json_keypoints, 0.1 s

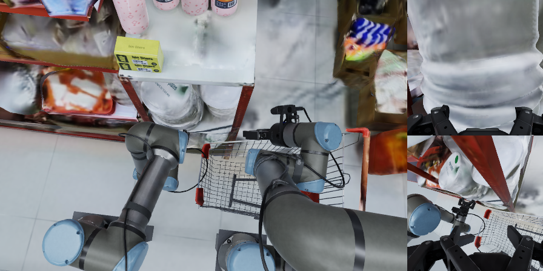R 419 -254 -117, 24 54 -81, 33 -83 -45, 88. L 539 77 -478, 99 5 -9, 5 -100 0, 88. Camera 88 -114 893, 28 3 -96, 12 -99 0
{"right": {"points": [390.9, -318.7, -19.8, 401.8, -209.7, -92.5, 437.2, -298.8, -141.3]}, "left": {"points": [419.9, 71.8, -467.1, 541.7, 23.6, -478.2, 536.7, 131.0, -478.7]}}

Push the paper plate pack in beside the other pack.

{"right": {"points": [390.9, -318.9, -20.0, 401.6, -209.8, -92.6, 437.2, -298.8, -141.4]}, "left": {"points": [424.7, 72.1, -465.7, 546.7, 24.1, -476.3, 541.4, 131.6, -476.7]}}
